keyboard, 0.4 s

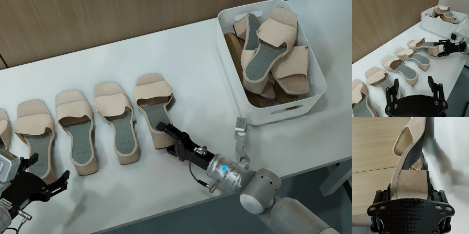R -26 987 442, -81 14 57, 5 98 -18, 61. L -256 869 318, 42 46 78, 88 0 -48, 70. Camera 1055, 0 89 45, 100 0 0

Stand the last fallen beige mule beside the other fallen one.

R> x39
